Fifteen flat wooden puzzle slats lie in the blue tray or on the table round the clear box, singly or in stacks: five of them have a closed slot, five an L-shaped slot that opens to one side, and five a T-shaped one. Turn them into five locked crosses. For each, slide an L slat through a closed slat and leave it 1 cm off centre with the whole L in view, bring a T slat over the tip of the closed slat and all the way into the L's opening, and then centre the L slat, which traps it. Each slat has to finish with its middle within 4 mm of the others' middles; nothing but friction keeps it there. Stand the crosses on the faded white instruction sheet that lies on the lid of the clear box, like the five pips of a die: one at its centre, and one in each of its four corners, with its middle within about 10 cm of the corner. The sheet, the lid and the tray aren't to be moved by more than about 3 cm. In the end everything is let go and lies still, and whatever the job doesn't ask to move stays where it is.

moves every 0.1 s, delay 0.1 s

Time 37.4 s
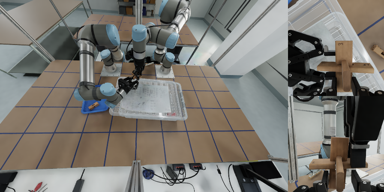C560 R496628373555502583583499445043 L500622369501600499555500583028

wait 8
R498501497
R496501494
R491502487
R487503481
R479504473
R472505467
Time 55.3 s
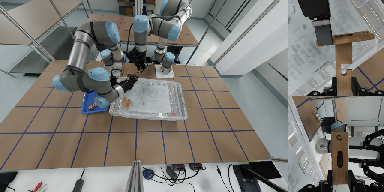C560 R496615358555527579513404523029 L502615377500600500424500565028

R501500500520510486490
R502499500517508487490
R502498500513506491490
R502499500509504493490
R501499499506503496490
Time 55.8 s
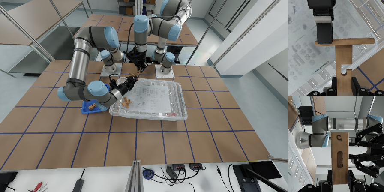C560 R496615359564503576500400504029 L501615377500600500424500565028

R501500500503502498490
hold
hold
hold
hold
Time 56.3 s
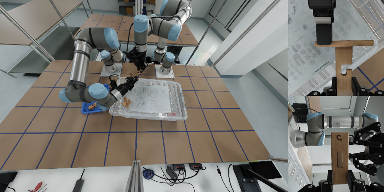C560 R497614359566499575498400500029 L502615377500600500424500565028

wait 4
R501500501
R502500502
R505500505
R508499509
R511499512
R513499515
R513499516
R513500516
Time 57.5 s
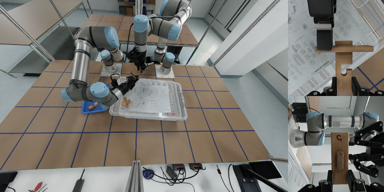C560 R498614361566499575498400500029 L502615377500600500424500565028

R512500513
R510500511
R507500507500500500514
R505500505500500500514
R503499503500500500514
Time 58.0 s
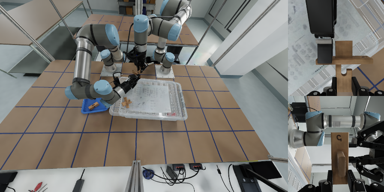C560 R501614364566499575498400500029 L502615377500600500424500565028

R502499502500499500514
R501499502500499500512
R501500501
hold
hold
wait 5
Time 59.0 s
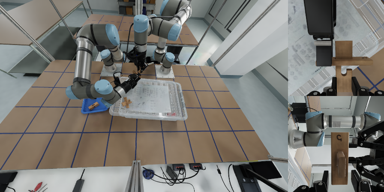C560 R502614365566499575498400500043 L502615377500600500424500565028

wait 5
R499499497
R498499494
R494500486
R489500479
R476502467503500506500
R464503458506500512500
R445506452513500527500
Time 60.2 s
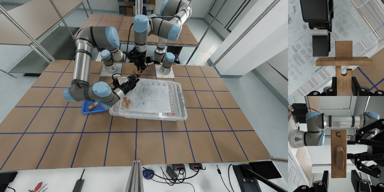C560 R499614360566499575499400499043 L502615377500600500424500565028

R430509449518500540500
R420513452525503555500
R414517456529505567500
R416519464530510572500
R419520470530514575500
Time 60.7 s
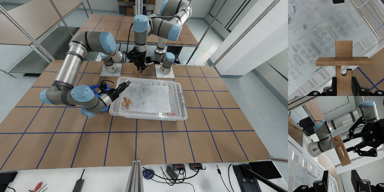C560 R480617346564512576541411480043 L502615377500600500424500565028

R422521475530520578500
R423521479530525581500
R424523482530532582500
R424525484529538584500
R425527486528545584500
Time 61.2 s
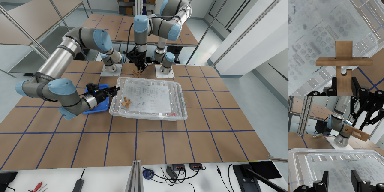C560 R459623339558537573581469451043 L502615377500600500424500565028

R425528487527551584500
R427529489526557582500
R428529490524561579500
R429531491522567577500
R429532492520573576500
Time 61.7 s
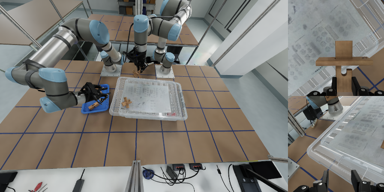C560 R441630336550561562552536423043 L502615377500600500424500565028

R429535493518578573500
R429537494516583571500
R430538495514586566500
R432540496511589562500
R432543497508593558500
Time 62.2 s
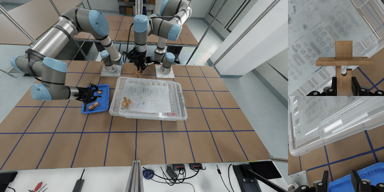C560 R424639334538581545470557423043 L502615377500600500424500565028

R433546497505596554500
R434551498502600550500
R435556499499602546500
R437564500496603541500
R440572501492604538500
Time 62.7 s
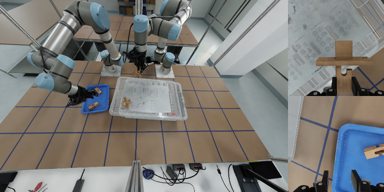C560 R408651333523594525406528480043 L502615377500600500424500565028

R447576501490595532500
R455578502489585526500
R465569502490567520500
R475558502492549513500
R485540502495530508500
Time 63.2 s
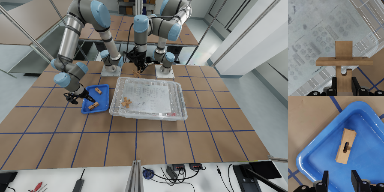C560 R394671333505600504419501558043 L502615377500600500424500565028

R491524502497517504500
R495513501498509502500
R497507501499504501500
R498503501
R499502501
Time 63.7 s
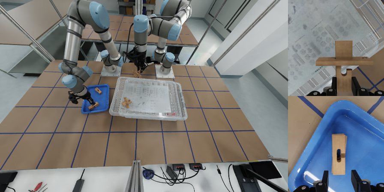C560 R391679333500600500432500573043 L502615377500600500424500565028

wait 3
R499504500
R499508500
R499518500
R500526500
R500528500
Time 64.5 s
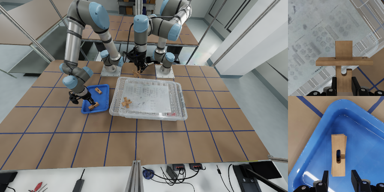C560 R391681333500600500432500574043 L502615377500600500424500565028

R500528500
R500523500
R500519500
R500514500
R500510500
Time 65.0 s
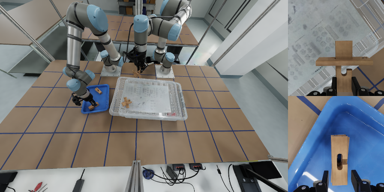C560 R391689333500600500432500574043 L502615377500600500424500565028

R500506500500500500493
R500504500500500500493
R500502500500500500460
R500501500500500500460
R500501500500500500463
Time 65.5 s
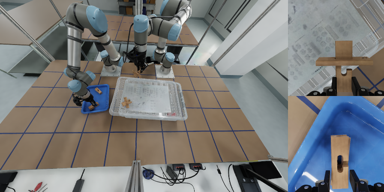C560 R391690333500600500432500574036 L502615377500600500424500565028

R500501500500500500464
R500500500500500500471
R500500500500500500471
R500500500500500500471
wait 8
R500496500 L499500500500498500490
R500492500 L498500501500495500490
R501477500500498499490 L497500502500488500490
R502462500500496499490 L496500502500482500490
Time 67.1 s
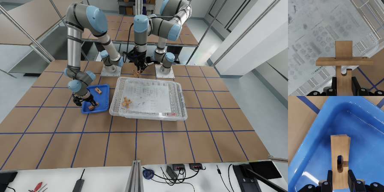C560 R391690334500600500432500574029 L501615377500600500423500563028

R508440500501487496490 L493500503500471500490
R514423500502478493490 L491500504501462500490
R526410501502461487490 L488500503501454500490
R536402502502447482490 L487500503501449500490
R547401503500435476490 L486499502501446500490
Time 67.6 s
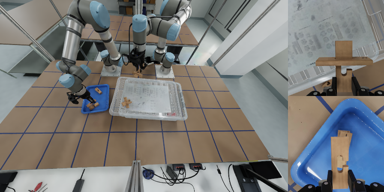C560 R394673334505600503420503560029 L499615378500600500407500536028

R555403504497427472490 L486499501501444500490
R563409506494422468490 L486499500501443500490
R569414507490420466490 L486500499500443500490
R572422508487423464490 L486500497500443500490
R573429508484425462490 L486500496500444500490
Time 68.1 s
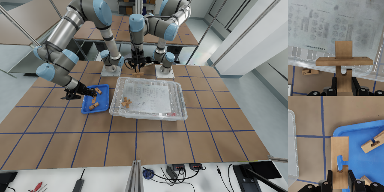C560 R411645335529595514405530490029 L495615378500600501402500478028

R577435510480427460490 L488500495500451500490
R581439511477428457490 L490500495500457500490
R587443513473431454490 L492500495500468500490
R593446515469433451490 L494500496500476500490
R599452518466437449490 L496500497500485500490
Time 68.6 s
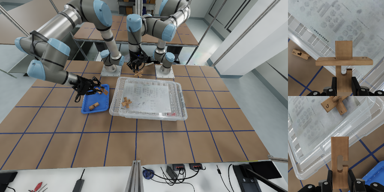C560 R434626338551581527459551424029 L492615377499600501424500435028

R604456520464441448490 L497500498500491500490
R609467525463447449490 L498500499500495500490
R612476528463453450490
R606489531467463457490
R599500532471471463490
